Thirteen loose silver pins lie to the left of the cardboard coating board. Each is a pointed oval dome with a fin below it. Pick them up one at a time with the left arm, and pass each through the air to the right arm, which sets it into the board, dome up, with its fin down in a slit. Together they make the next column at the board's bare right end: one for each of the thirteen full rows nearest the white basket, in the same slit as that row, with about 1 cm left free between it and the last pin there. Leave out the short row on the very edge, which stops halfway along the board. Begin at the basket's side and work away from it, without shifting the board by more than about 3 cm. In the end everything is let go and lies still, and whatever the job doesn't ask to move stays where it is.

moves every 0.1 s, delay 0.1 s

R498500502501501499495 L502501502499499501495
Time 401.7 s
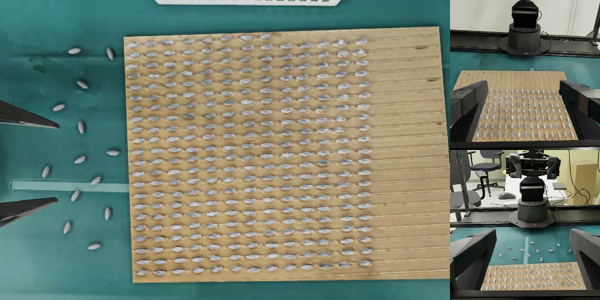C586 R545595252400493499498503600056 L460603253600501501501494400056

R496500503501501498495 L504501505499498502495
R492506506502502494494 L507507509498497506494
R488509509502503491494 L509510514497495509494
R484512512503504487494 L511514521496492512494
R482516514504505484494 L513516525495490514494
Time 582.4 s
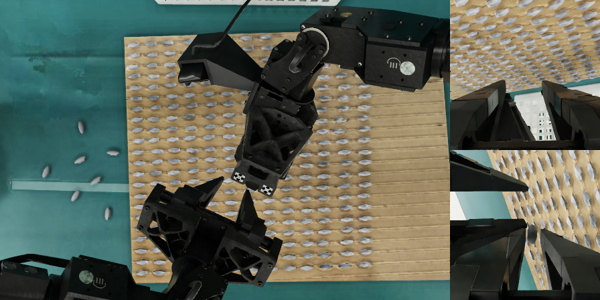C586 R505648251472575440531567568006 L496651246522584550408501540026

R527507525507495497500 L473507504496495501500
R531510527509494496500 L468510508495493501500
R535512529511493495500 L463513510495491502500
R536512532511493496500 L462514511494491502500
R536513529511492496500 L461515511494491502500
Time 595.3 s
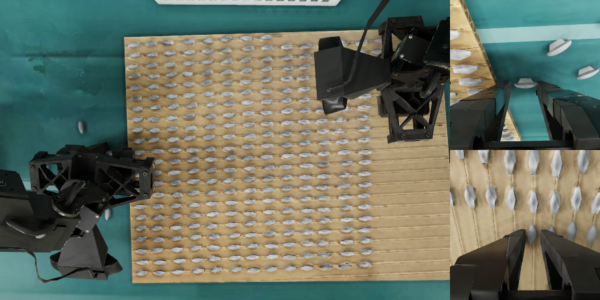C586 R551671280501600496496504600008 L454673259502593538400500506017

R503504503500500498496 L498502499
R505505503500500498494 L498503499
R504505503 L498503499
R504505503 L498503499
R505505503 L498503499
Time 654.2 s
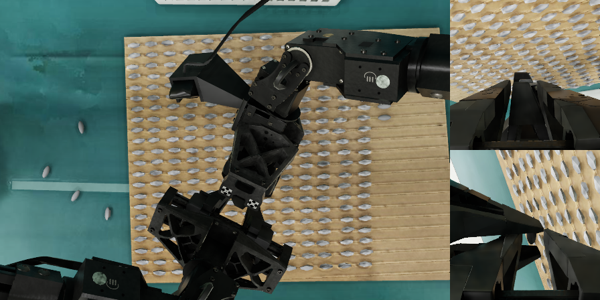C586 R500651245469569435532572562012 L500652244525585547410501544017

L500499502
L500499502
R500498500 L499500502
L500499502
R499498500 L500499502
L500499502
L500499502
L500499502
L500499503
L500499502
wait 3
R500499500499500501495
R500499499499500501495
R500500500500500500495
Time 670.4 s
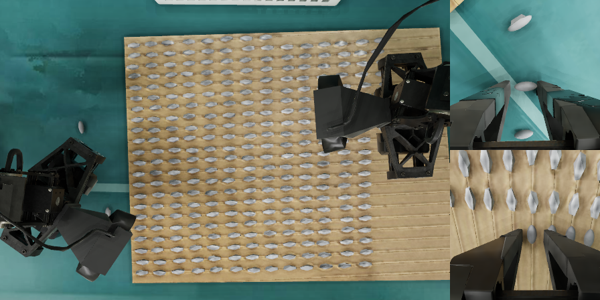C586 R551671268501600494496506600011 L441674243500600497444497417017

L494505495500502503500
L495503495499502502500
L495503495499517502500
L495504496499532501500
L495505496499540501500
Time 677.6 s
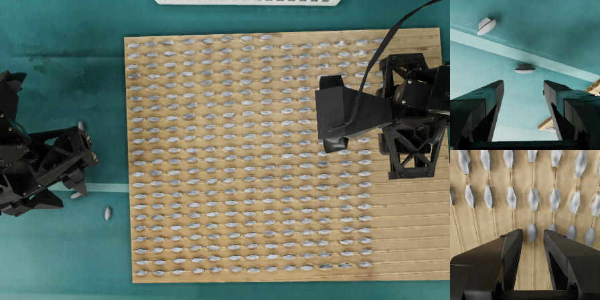C586 R551671268501600494496506600011 L441669242520592467589497546029

L496505494499503503500
L495506494499503503500
L495506494499502503500
L495506494499503503500
L495508493498501504500
L494510493498499506500
L495513494498500506500
L494515494498502506500
L494512494498503505500
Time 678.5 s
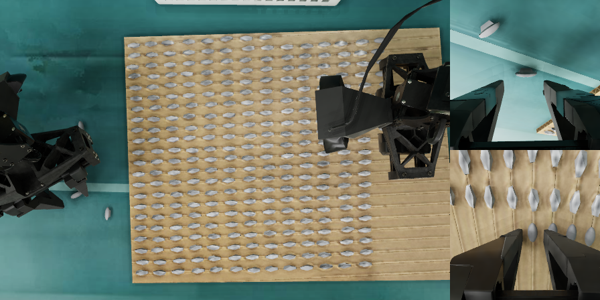C586 R551671268501600494496506600011 L440671242518592466588500548029

L495512494499503504500
L495513495499502504500
L495512495499502504500
L495510494499502504500
L494510494499502504500
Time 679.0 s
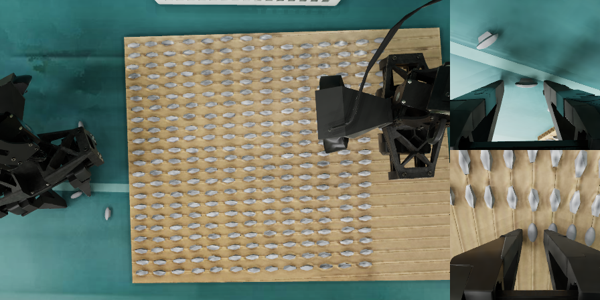C586 R551671268501600494496506600011 L440673242517592466588501547029

L494509494499503504500
L494508493499503504500
L494508493499503504500
L495508494498503504500
L494508494499503504500
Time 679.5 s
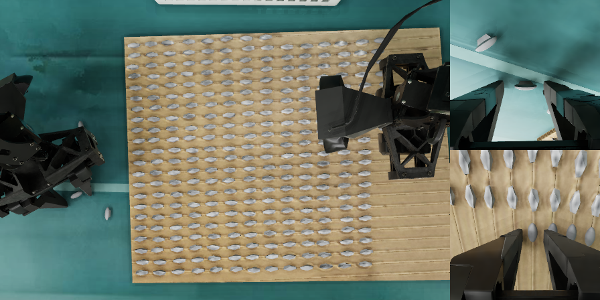C586 R551671268501600494496506600011 L441673242517592466588501547029

L494508494499502504500
L494508494499502504500
L494507494499502504500
L494508494499502504495
L494508494499502504495
L493508493499502504494
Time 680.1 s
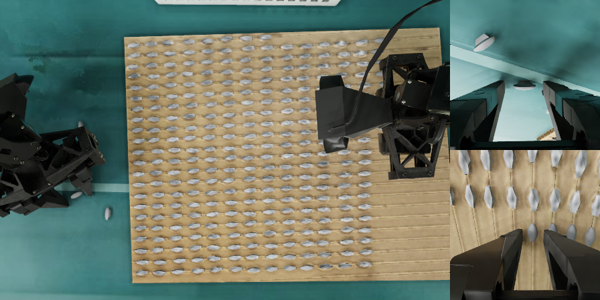C586 R551671268501600494496506600011 L441673242518592466588500547025

L493507493499502504494
L492508493499503504494
L492508493499503505494
L492508493499503505494
L492508493498503505494
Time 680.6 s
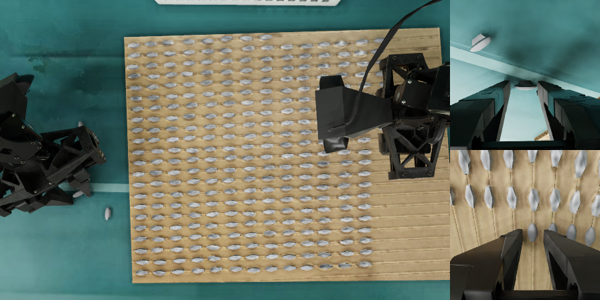C586 R551671268501600494496506600011 L441673243518592466588500548018

L492508493498503504495
L492508493499503504495
L492508493499503505507
L492508493499502505500
R498496501 L494503493499502504500
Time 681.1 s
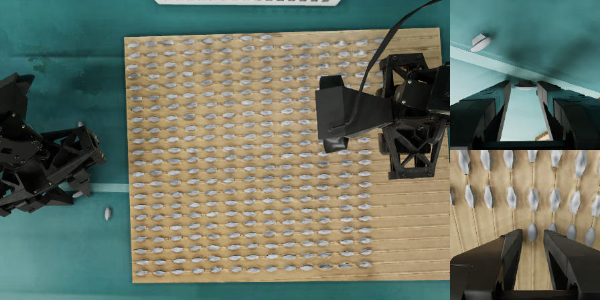C586 R551671268501600494496506600011 L441673242518592466588500547017

R496490501 L494499493499503503500
R492481499502499501500 L500490494499503503500
R489474497503499502500 L506483494498503502500
R481474490507496503500 L517484496498504502500
R476476485511494503500 L527487497498504502500
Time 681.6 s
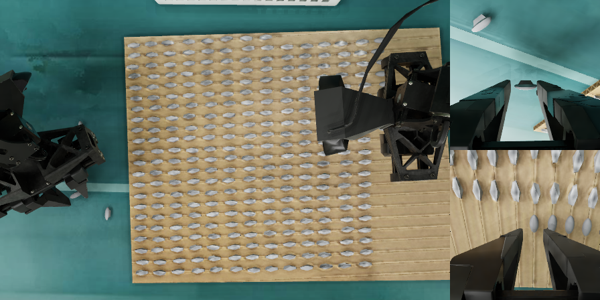C586 R550666267502600497496504600011 L443668242517592465588501547017

R471481480513493503500 L534492498497503502500
R469485479514492503500 L537496498497503502500
R471489482513492503500 L536499497497503501500
R471490482513492503500 L537500497497503501500
R469489483514493503500 L538500497497503501500
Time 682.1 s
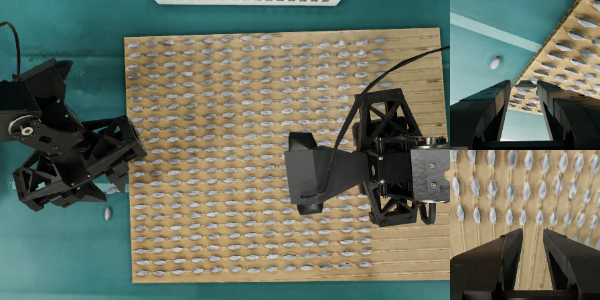C586 R540660259499599515486485598011 L458663244518591463589501545017

R468488483514493503500 L538499498497503501500
R467488484513492504500 L538499497497503501500
R467488485514492505500 L539499496497503501500
R466488486513493505500 L539499496497503501500
R465487486514493505500 L540498496497503501500
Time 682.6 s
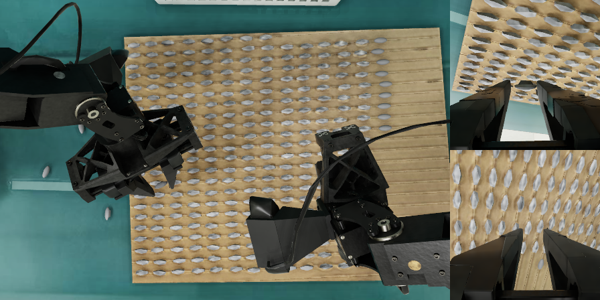C586 R528656252493594535477465591011 L475660246519589460590500544017

R463485488514493506500 L540499496497503501500
R464485489513493506500 L537499495497503501500
R462485490513493507500 L534500494498503501500
R461484491514493508500 L531500495498503501500
R466485493512494507500 L524501492498503501500
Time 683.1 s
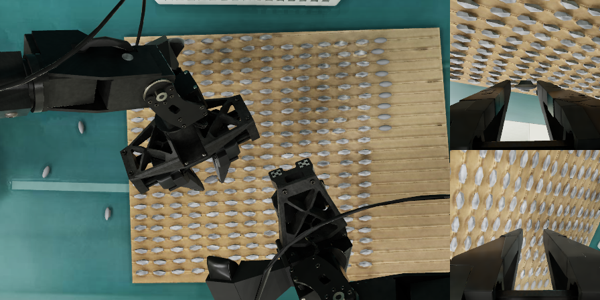C586 R513652248482584551470446579011 L491657248520588457590501543017

R470487494510495507500 L516503491498503501500
R472488496509496506500 L512503491
R475490496508496506500 L509504491
R480493500505497505500 L507505490
R484495502503498505500 L504505489
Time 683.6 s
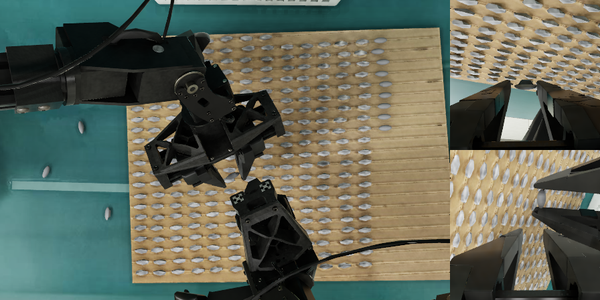C586 R503649246474575561468434568011 L497655249520588456591500542017

R486496504502499504500 L502505489
R488495505502500504500 L502505489
R492496504501501503500 L501503490
R495498506 L501501489499502500500
R496498506500501502500 L501500489
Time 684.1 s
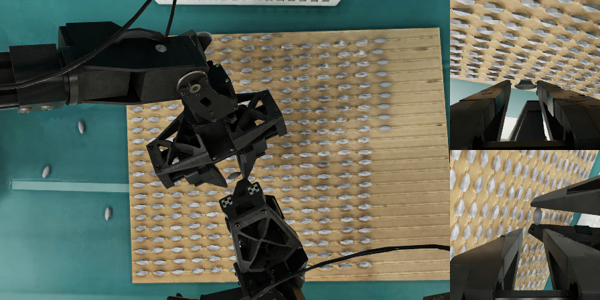C586 R500650247471573562467431565011 L498655249520588456591501542017

R496497505 L501501488
R497497505 L500501489
R497496503 L501501489
R497495501 L501501489
R497495500 L501501489
R497496500 L500501489
R496495500 L501501490
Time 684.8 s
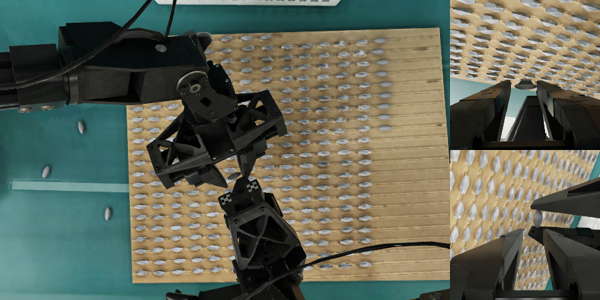C586 R500651247472573562468431565011 L498655249520588456591501542017

R497495501 L500501491
R497495500 L500502491
R497495501 L500501491
R497495501 L499502491
R496495500 L500501491
R497495501 L500502491
R497495500 L500501491
R497494501 L500501491
R497495500 L500501491
R496494500 L500502492
R496495501 L500501492
R497495501 L500502491
R497495501 L500501492
R496494501 L500501491
R496494500 L500501494
R496494501 L500501495
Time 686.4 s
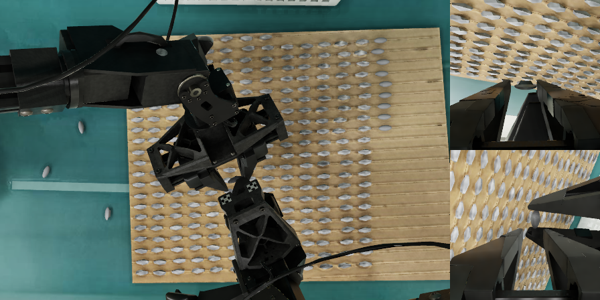C586 R500651247472573562468431565011 L498655248520587455591501541017

R496494501 L500501495
R496494500 L500501495
R496494501 L500501495
R496494501 L500501496
R497495500 L500501498
R497495500
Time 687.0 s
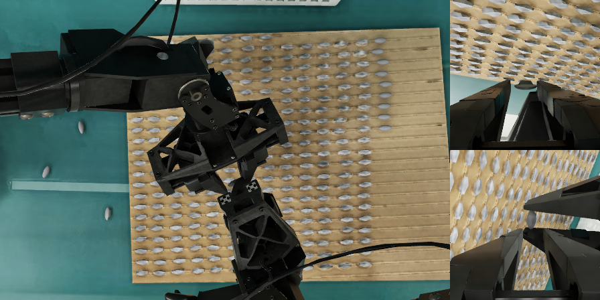C586 R500651247471573563468431565011 L498655247519587455591501541017

R499498501
R499497500
R498499499499499501500 L500502499
R499501497 L501502499
R499501496498499500500 L502501497499499500500
R501503496497499499500 L503499495498499499500
R500503498 L504498495497499499500
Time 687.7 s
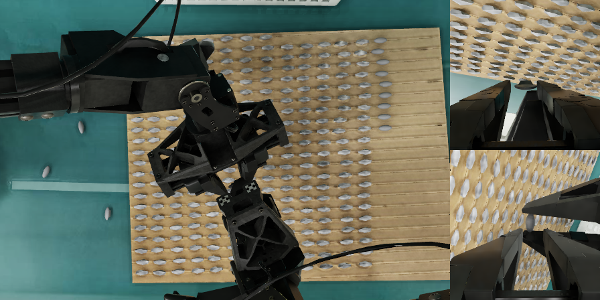C586 R499651247471573562468432566011 L498655246520587454591501541017

R500501500 L503497494496499499500
L503498496497499499500
L502499497
L501499496498500499500
L501499497
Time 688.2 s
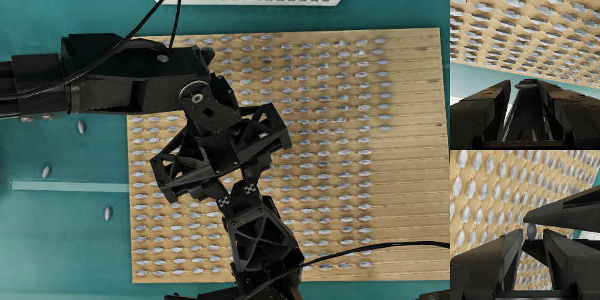C586 R499652246471574560467433567011 L499653244522584451590501543017

hold
hold
hold
hold
hold
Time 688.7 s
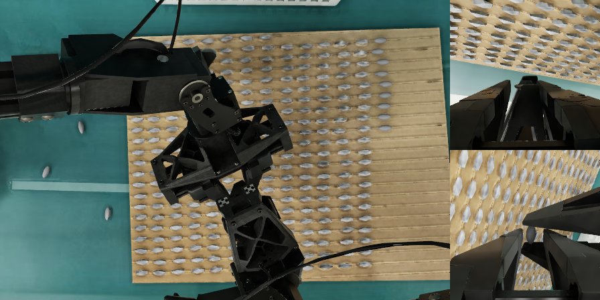C586 R499652246471574560467433567011 L500653244522584451591501542017

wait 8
R501498501
hold
hold
hold
hold
hold
hold
hold
R500500499 L500500501
R500501498499501500500 L499501502500499501500
R500502497
R500502497 L499501502
R501502497499501500495
R500502498499501500495 L499501501
R500502498499501500495
R500501498499500500495
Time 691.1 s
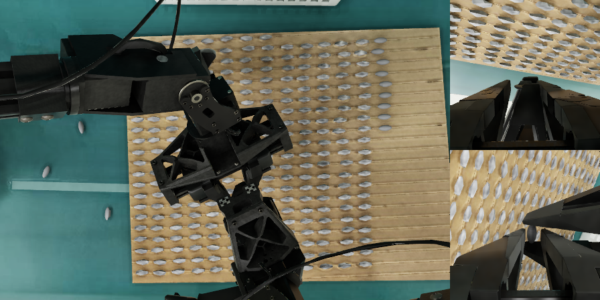C586 R500652246471575559467434567007 L500653243523584450590501543017

R500501498499501500495
R500501498500501500495
R500501499500501500507
R500501498
R500501498
R500501498
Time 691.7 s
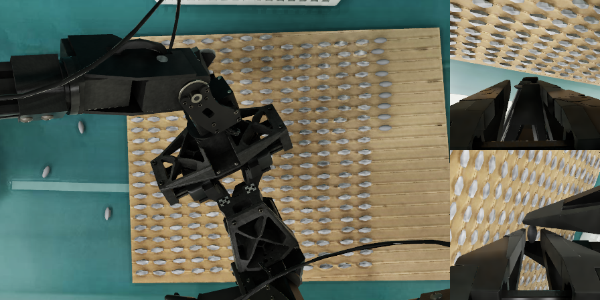C586 R499652246471575559467434567006 L500653243523584450590501543017

R499501498
R500501498
R500501498
R500501498
hold
R500501498
R500501498 L500500500500500501514
L500500499500501501511
R499501498 L501501500501500500506
R499502497 L503500500
R499501498 L504500500
